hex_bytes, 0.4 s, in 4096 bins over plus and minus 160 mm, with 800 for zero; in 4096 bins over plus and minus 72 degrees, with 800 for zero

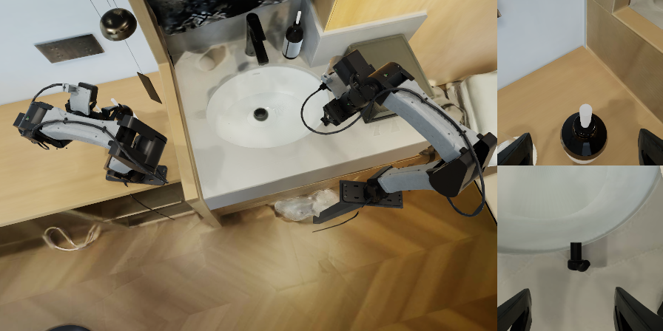R 272 788 414, -15 97 19, 80 0 60, 60. L -417 778 426, 26 56 79, 95 -1 -31, 71. Camera 980, 1 95 30, 100 -2 0

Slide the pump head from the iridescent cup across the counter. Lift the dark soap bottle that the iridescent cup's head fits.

7F380A97C7FC7058037D97AF8138A58258A57E1483
